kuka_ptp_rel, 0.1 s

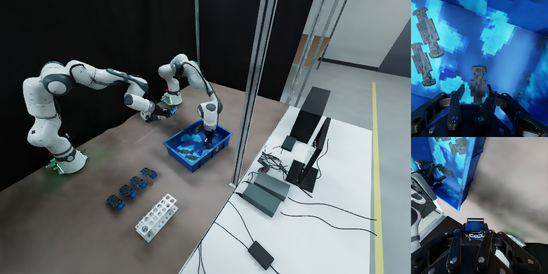R joints 51 19 16 -115 90 173 39, 332 111 228, 13 74 -66, -87 -24 -44, 49. L joints -20 55 -10 -73 10 127 139, 660 184 29, -1 -1 -100, -15 99 0, 62. Camera 1220 -664 1020, -43 61 -67, 82 58 0

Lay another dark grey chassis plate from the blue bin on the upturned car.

R: PTP_REL {A1 0.58, A2 2.43, A3 -0.58, A4 1.64, A5 7.90, A6 0.40, A7 -1.31}
R: GRIP(9.1)
L: PTP_REL {A1 0.01, A2 0.05, A3 -0.03, A4 0.14, A5 -0.03, A6 -0.16, A7 0.06}
L: GRIP(62.0)
